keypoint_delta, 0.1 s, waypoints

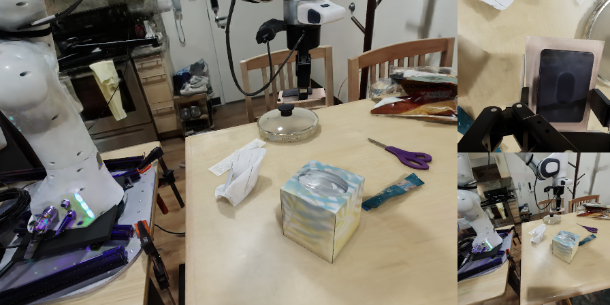R 145 285 681, -3 100 0, 19 1 98, 68. Camera 478, -9 53 84, 99 17 0

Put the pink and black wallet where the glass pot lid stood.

R496515502514501538500499462
